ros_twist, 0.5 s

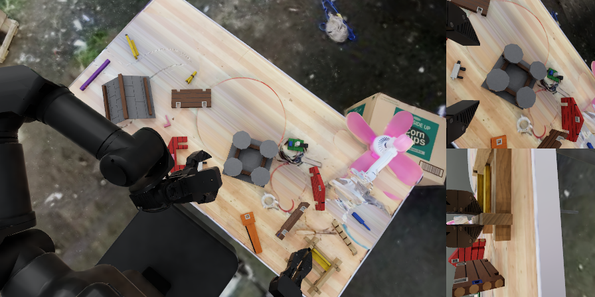R 363 -343 45, 86 -10 -50, 11 99 0, 12. L 375 59 206, 48 -10 -87, -59 -77 -23, 84. Camera 342 -12 985, 14 11 -98, 62 -78 0

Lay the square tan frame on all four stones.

right_twist: {linear: {x: 0.000, y: 0.079, z: 0.150}, angular: {x: 0.10, y: -0.10, z: 0.52}}
right_gripper: {position: 0.000}
left_twist: {linear: {x: 0.000, y: 0.000, z: 0.000}, angular: {x: 0.00, y: 0.00, z: 0.00}}
left_gripper: {position: 0.085}
